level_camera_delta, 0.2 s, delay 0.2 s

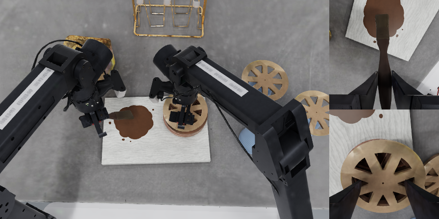R 52 792 328, 3 100 -1, 20 0 98, 64. L -176 704 271, -1 100 -2, 41 -2 -91, 20. Camera 856, -1 93 38, 100 1 0

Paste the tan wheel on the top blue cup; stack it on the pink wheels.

R501510494496501499488 L500500500500500500480
